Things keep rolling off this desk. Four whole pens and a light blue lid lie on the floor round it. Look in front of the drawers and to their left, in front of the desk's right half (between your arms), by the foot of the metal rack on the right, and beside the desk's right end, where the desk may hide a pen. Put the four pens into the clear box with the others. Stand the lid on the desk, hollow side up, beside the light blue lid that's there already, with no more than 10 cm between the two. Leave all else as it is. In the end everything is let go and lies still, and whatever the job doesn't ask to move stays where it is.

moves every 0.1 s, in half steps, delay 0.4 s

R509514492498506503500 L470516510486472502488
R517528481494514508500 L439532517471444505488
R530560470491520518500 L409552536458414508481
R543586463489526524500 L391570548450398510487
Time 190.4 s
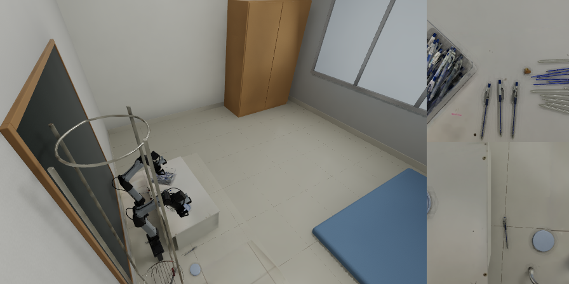C537 R444832478540588524554498416098 L381830579542586530557501418098

R551616456487530530500 L381584557447386510481
R554630456487530533500 L374588560447382507487
R554636453487530533500 L372586559452378504481
R555636451488530529500 L371586557454376500487
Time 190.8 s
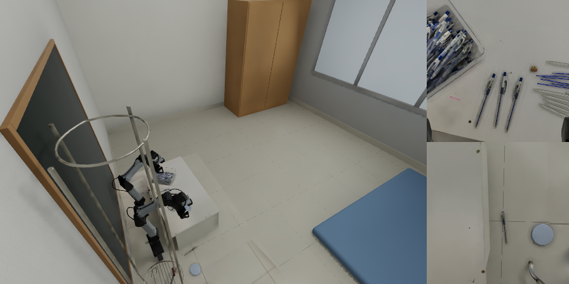C537 R447842474533593516547499412098 L370835587529591529584490447072

R552638449489530524500 L369588556458376498481
R548638446489530522500 L367588559464374495487
R545638444489530517500 L364592560469376491493
R545640444491530516500 L364594560473376489500
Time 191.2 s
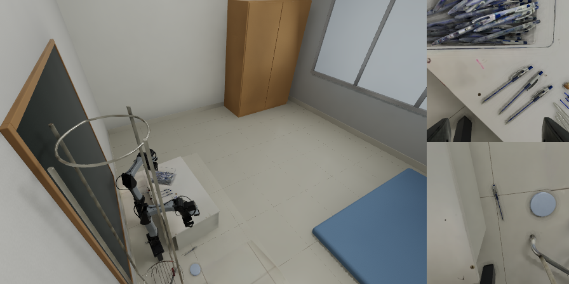C537 R454861468516598507535501406098 L352847598514597521599486501051

R541642443492530511500 L366602557477382485500
R540642440491530508500 L374606557480388480500
R536644439492528504500 L384618550483398477500
R537642438493528500500 L395628548485406473500
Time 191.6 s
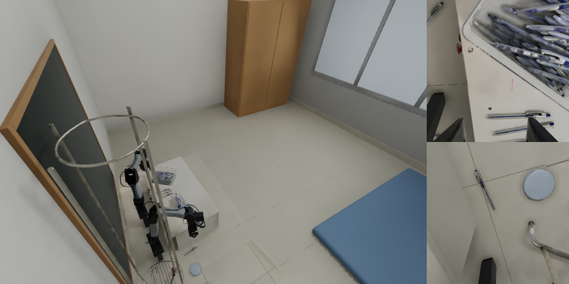C537 R460884459503600500520499402098 L329861610507599511577488563038

R534642438492528497500 L409640544486418472500
R533642437492528494500 L418652541487424470500
R532642439493528490500 L430662539489434472500
R530642437495528486500 L440666540493440472500
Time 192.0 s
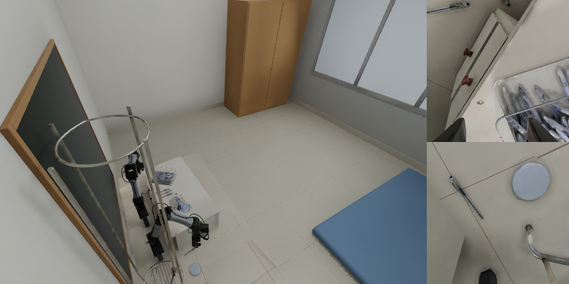C537 R465907450497600497506497400098 L307879620511599507532490594038

R528640441497526485500 L448668541497452478500
R525640444498524483500 L453666545502458481500
R504638455501522488500 L466664547503470490500
R485636463505518494500 L475664549506480495500
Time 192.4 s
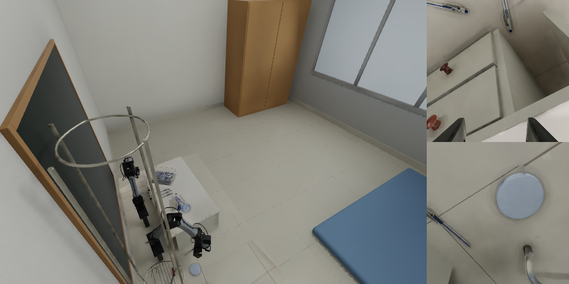C537 R469930441498600495492494400098 L293905626522597506496494600038

R474618478508514496500 L499656534501492496500
R470602487511510498500 L520648520496498495500
R464578498510508503500 L530614503492500494500
R460562502510506507500 L537584491488502493500
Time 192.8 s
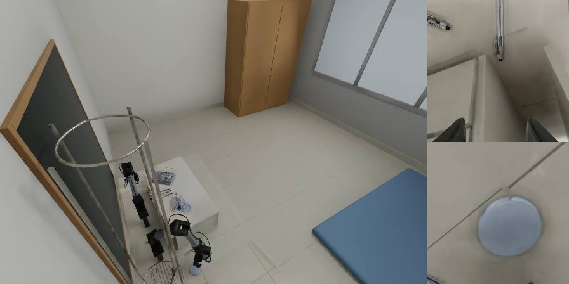C537 R469952432502600494480494402098 L287933632526596510480495598038

R468540506507504508500 L527544491490500493500
R474524508507502508500 L516520492492498494500
R481514508505500506500 L510510490494498495500
R484512508505500504500 L511510486492498494500
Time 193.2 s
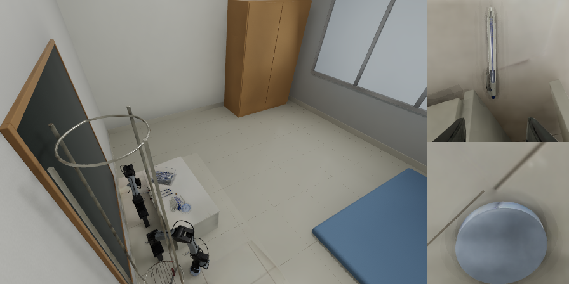C537 R465965429501600497475497403098 L289954633527596508481497598038

R482512507504500505500 L511510483491498496500
R482512507505500506500 L512510481489498494500
R480512507505500506500 L512510481489498494500
R484508505504500505500 L512508481492498494500
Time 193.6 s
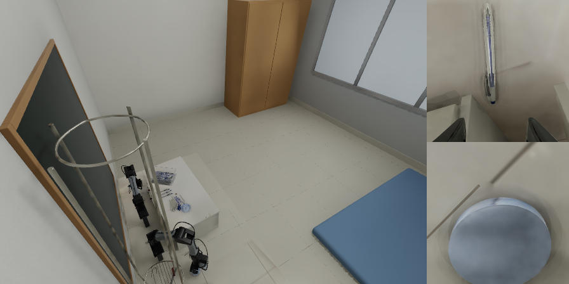C537 R464967429500600498475498403098 L290955635527596509481496598038

R492504504 L511504483494498495500
R495500504 L507500490
R496500502 L504500491
R496500502 L503502492
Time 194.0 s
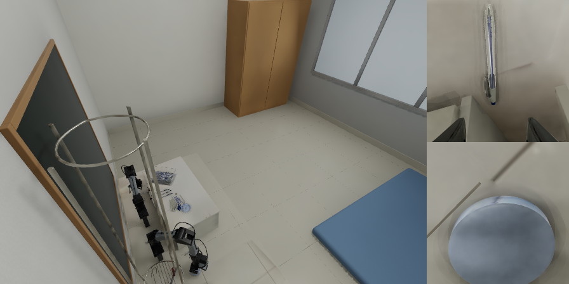C537 R463968430499600499474499403098 L290956634528596507481498598038

L504502495
L502502497
hold
hold
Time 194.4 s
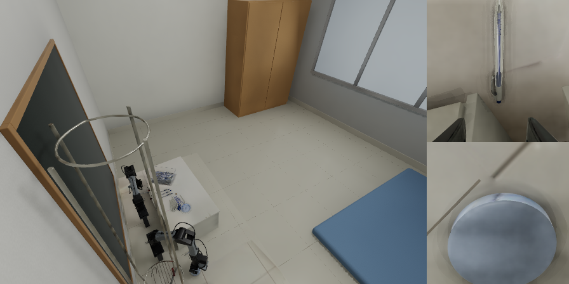C537 R462968430499600500474499403098 L291956633529595506480500598038

hold
R508506493498500493500 L497520520508500503500
R514514488497500488500 L494540541512498507500
R508532489497500490500 L502576537511498506500
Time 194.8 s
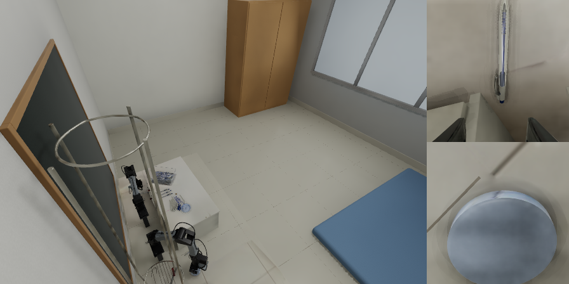C537 R462968430498600500474499403098 L291957632530595505480501598038

R500546493498500496500 L511598531508500503500
R495552496500500500500 L515598517502502501500
R500548497500500500500 L513586510500502500500
R509532494 L503556512
R515520494498500496500 L497534518503502502500
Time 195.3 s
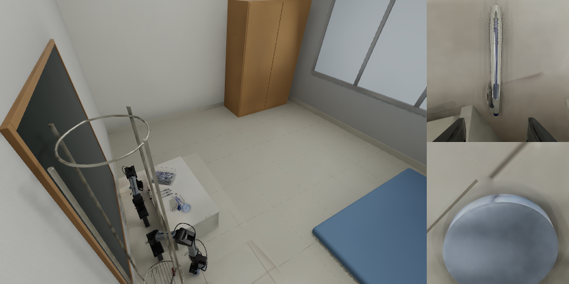C537 R461973430499600499474499403098 L293966634529595507479500598038

R519508492 L491512521505500504500
R519502492 L492504524506500505500
R516500492 L496504512
R515500494 L497504510
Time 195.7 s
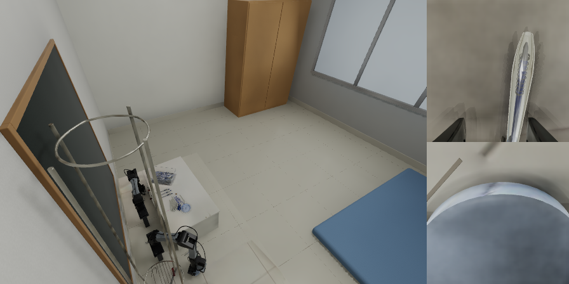C537 R457980431496600500474499403098 L296979632531595503480504598038

R515500494 L498504509
R515500494 L497504508
R512500494 L498504506
R509500494 L496504505
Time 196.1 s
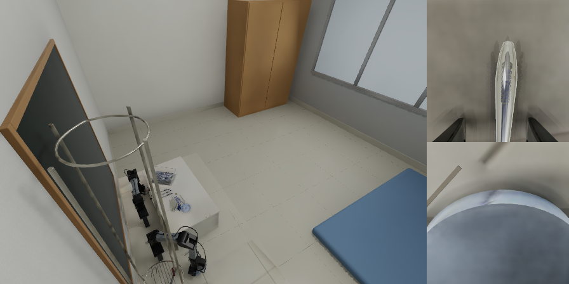C537 R458980431496600500474499403098 L295979634530595504480502598038

R504500498 L498502503
L498502503
L498502503
L498502503
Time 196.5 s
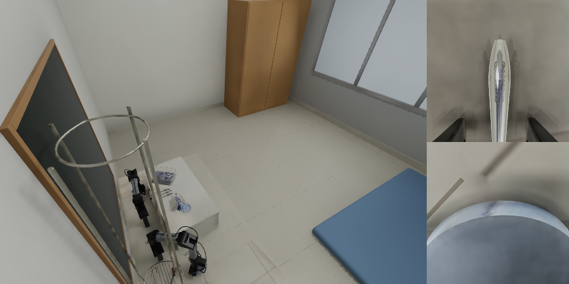C537 R460980430498600500474499403098 L295979634530595505480501598038

R498500499500500500495 L498502503500502500495
R498500499500500500495 L498502503500502500495
R498500499500500500491 L499502502500502500491
R499500502502500501491 L501502496500500500491
R499500502502500501491 L502502494498500499491
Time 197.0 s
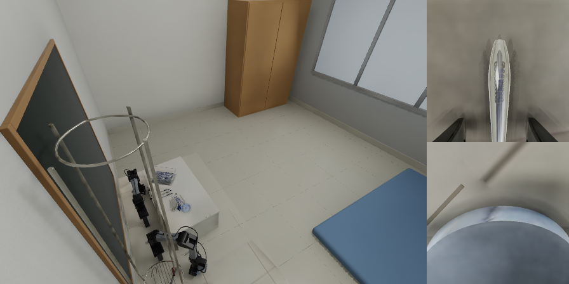C537 R460980430499600500474499403097 L295979634530595505480501598036

R499500502502500501491 L502502491498500499491
R499500502500500500495 L502502491498502499491
R498500499500500500495 L502502491498502499491
R498500499500500500495 L502502491498500499492
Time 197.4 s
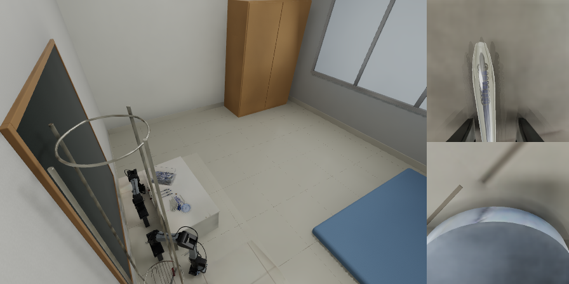C537 R460980430499600500474499403090 L295979636529595506480500598024

R498500499500500500506 L502502491497500500494
L502502491497500500495
L502502491497500500495
L502502491497500500495
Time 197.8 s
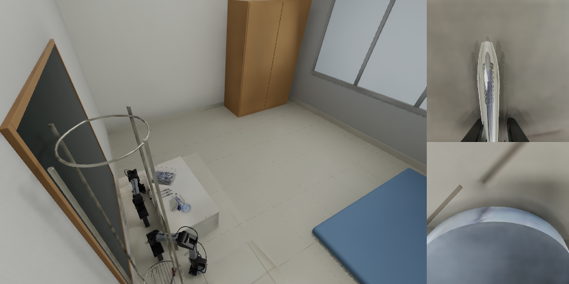C537 R460980430499600500474499403090 L295979636530595507480499598010

L502502491497500500495
L502502491497500500495
L502502491497500500506
L502502491
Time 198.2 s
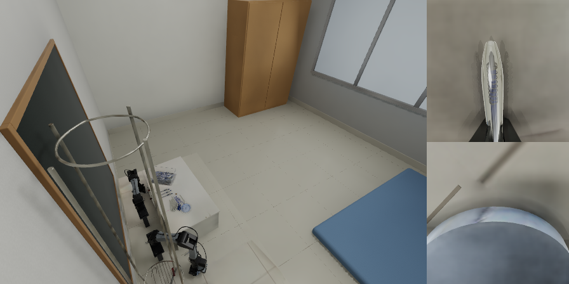C537 R460980430499600500474499403090 L295979636530595507480499598007

L502502491
L502502491
L502502491
L502502491
L502502491
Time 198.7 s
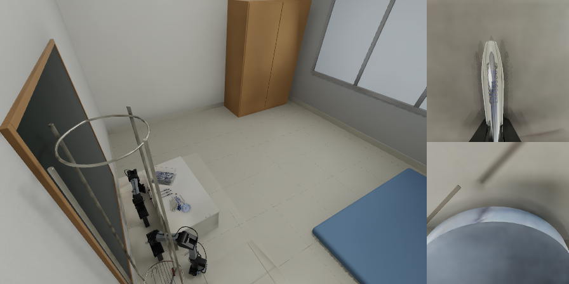C537 R460980430499600500474499403090 L295979636530595507480499598007

L502502491
R510482503496502495500 L487488470486496502500
R523466503491506488500 L474476448475490506500
R539428528498508476500 L454442435465482513500
R566392548508510463500 L436408426457474520500
R599352568520508447500 L414358445460468530500
R618332580530508435500 L401312472469466537500
R609326585539506432500 L408286485476466542500
R591330592544502433500 L417278487482466544500
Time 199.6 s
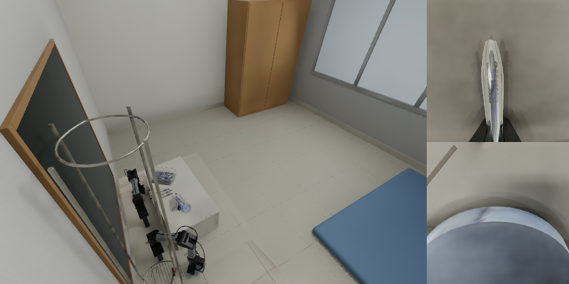C537 R455976433499600500472500404090 L293978627527596496475511596007

R580332596547498435500 L436282479484464541500
R575330600550494435500 L450290470485464539500
R570322599551488433500 L469294471493462535500
R565316600552484432500 L485292473501460531500
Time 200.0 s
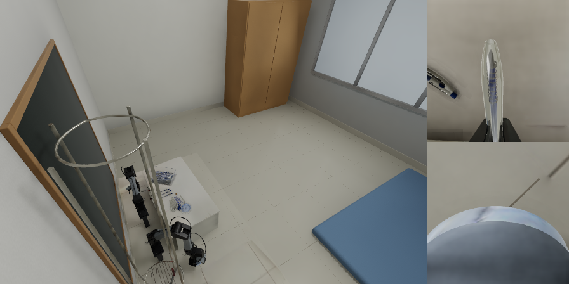C537 R466952444527595514472522406090 L281952625511598487460517590007

R552314600549476432500 L516292489514462521500
R542312603548472434500 L538292503523464513500
R528312605547466435500 L575302520533474500500
R517312606545462434500 L607314528541480489500
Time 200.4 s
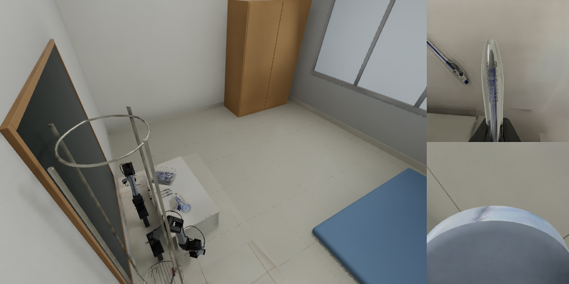C537 R471931456549580535484548414090 L275925622497599485443511581007

R498318612543456437500 L633332533544492478500
R484326616539450442500 L650346534545502471500
R464342623537446448500 L663372531539516469500
R450356628535442454500 L669394526533526470500
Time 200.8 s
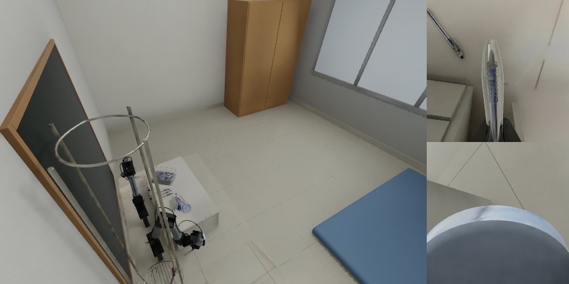C537 R473909469562555556508566425090 L282896626494600499433497574007

R431380631532440464500 L675428518523538473500
R421396631530438470500 L677450515518546476500
R412410629528436476500 L677476509516552479500
R404418626526436479500 L674492509515558484500
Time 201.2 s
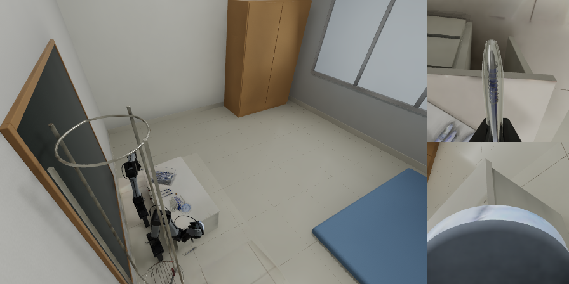C537 R468891486555532577537573443090 L306878632506598517439490579007

R399428622524438485500 L666510510515560487500
R396438620523440490500 L659522516517558488500
R397444615521442496500 L636552510508548489500
R400446612520444500500 L615572504500540493500
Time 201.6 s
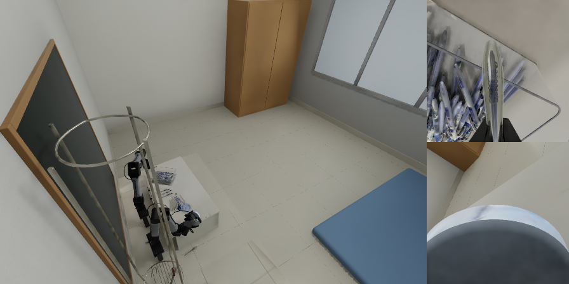C537 R455882506530518594556576468090 L335878632520597515462494592007

R406440610520448503500 L575574497495526494500
R414436610520450503500 L545566494495516494500
R425438599518458503500 L518544493495506494500
R435440589516464502500 L504530498496502495500
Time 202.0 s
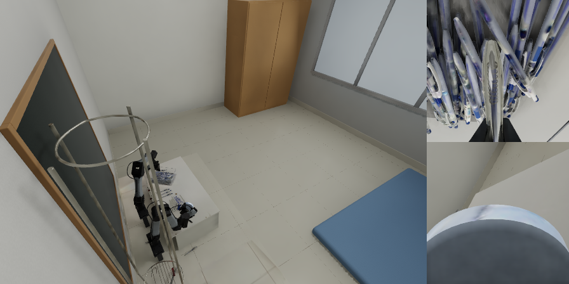C537 R438878524499511599560580492090 L358887632527596508489494599007

R455446566516474499500 L502508507502500494514
R468452551514480498500 L503496510505500494511
R484460531511488496500 L498474483493500500506
R491464518510494493500 L494460458481500505500
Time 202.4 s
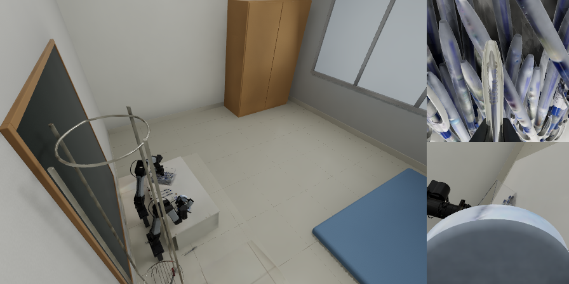C537 R424874540475505597555583510090 L363899628527596499495502600007

R495466514510496493500 L516416447486512495500
R494468511510496493500 L539376449496526482500
R494468511510496493500 L576348443509548464500
R494468511510496490500 L605322434519566449500
